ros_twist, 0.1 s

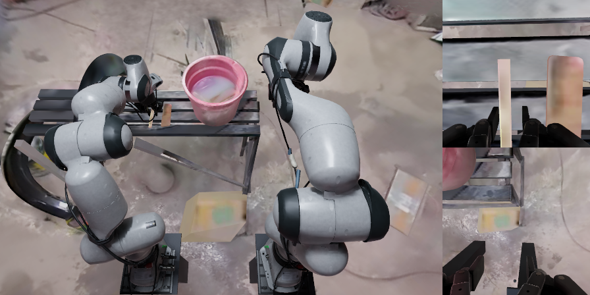R 460 -245 1250, -5 7 -100, 0 -100 -7, 56. L 627 320 955, 0 0 -100, -1 -100 0, 32. Camera -139 -18 2039, 47 0 -88, 0 -100 0

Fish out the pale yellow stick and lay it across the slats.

right_twist: {linear: {x: 0.000, y: 0.000, z: 0.000}, angular: {x: 0.00, y: 0.00, z: 0.00}}
right_gripper: {position: 0.055}
left_twist: {linear: {x: -0.002, y: 0.003, z: 0.117}, angular: {x: 0.00, y: 0.00, z: 0.00}}
left_gripper: {position: 0.032}
